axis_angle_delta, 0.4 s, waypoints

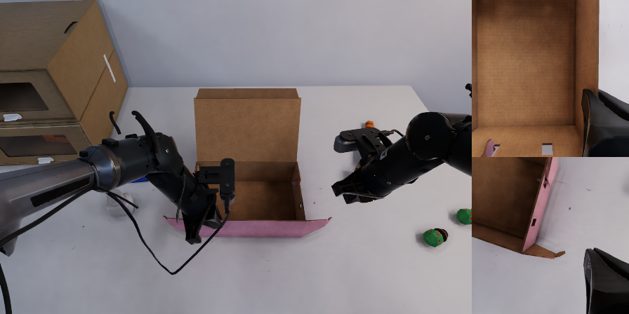R 306 -183 116, 22 20 -96, 29 -95 -13, 0. L 280 76 66, -2 -38 -92, -100 3 1, 2. Camera 10 31 575, 65 1 -76, -1 -100 -1

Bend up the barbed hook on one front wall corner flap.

right position: -0.7 -0.2 -2.2; rotation: 0.05 0.82 0.57 3.2
left gripper: 0.0
